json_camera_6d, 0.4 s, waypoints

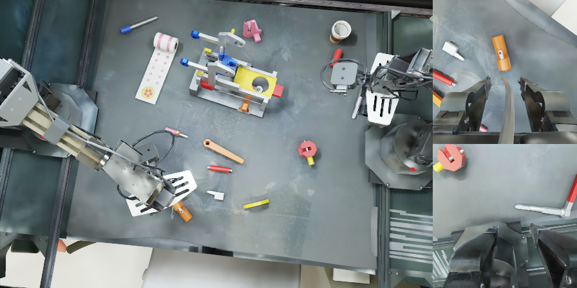R 343 -93 788, -3 17 98, 22 -96 18, 37. L -111 135 823, 2 20 98, -91 41 -7, 39. Camera 919, 1 -19 -98
{"right": {"position": [0.343, -0.093, 0.788], "rotation": [-0.975, -0.222, 0.005, 0.220, -0.959, 0.178], "gripper": 0.037}, "left": {"position": [-0.111, 0.135, 0.823], "rotation": [0.417, 0.889, -0.188, -0.909, 0.412, -0.069], "gripper": 0.039}}

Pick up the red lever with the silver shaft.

{"right": {"position": [0.361, -0.127, 0.828], "rotation": [-0.963, -0.246, 0.105, 0.262, -0.949, 0.174], "gripper": 0.036}, "left": {"position": [-0.124, 0.117, 0.814], "rotation": [0.268, 0.947, -0.177, -0.963, 0.268, -0.027], "gripper": 0.039}}
